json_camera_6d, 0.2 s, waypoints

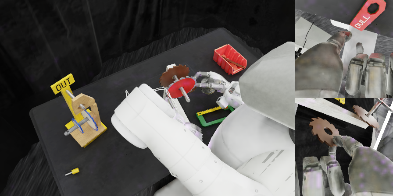R 209 -69 1029, -96 17 -22, 28 60 -75, 0, tips -36 -91 190, -38 -97 192, -24 -78 98, -3 -82 92, 18 -87 80. L 173 221 935, 11 59 80, 99 -8 -8, 22, tips -44 77 196, -43 106 195, -25 75 101, -5 78 96, 15 81 86. Camera 960, 1 -56 -83
{"right": {"position": [0.209, -0.069, 1.029], "rotation": [-0.005, 0.785, 0.620, 0.282, 0.596, -0.752], "gripper": 0.000, "thumb": [-0.036, -0.091, 0.190], "index": [-0.038, -0.097, 0.192], "middle": [-0.024, -0.078, 0.098], "ring": [-0.003, -0.082, 0.092], "little": [0.018, -0.087, 0.080]}, "left": {"position": [0.173, 0.221, 0.935], "rotation": [-0.015, -0.806, 0.591, 0.994, -0.078, -0.081], "gripper": 0.022, "thumb": [-0.044, 0.077, 0.196], "index": [-0.043, 0.106, 0.195], "middle": [-0.025, 0.075, 0.101], "ring": [-0.005, 0.078, 0.096], "little": [0.015, 0.081, 0.086]}}

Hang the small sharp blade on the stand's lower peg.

{"right": {"position": [0.209, -0.069, 1.029], "rotation": [-0.005, 0.785, 0.619, 0.283, 0.595, -0.752], "gripper": 0.000, "thumb": [-0.036, -0.091, 0.190], "index": [-0.038, -0.097, 0.192], "middle": [-0.024, -0.078, 0.098], "ring": [-0.003, -0.082, 0.092], "little": [0.018, -0.087, 0.080]}, "left": {"position": [0.173, 0.207, 0.929], "rotation": [-0.285, -0.726, 0.626, 0.944, -0.328, 0.049], "gripper": 0.023, "thumb": [-0.044, 0.078, 0.195], "index": [-0.043, 0.106, 0.195], "middle": [-0.025, 0.075, 0.101], "ring": [-0.005, 0.078, 0.096], "little": [0.015, 0.081, 0.086]}}
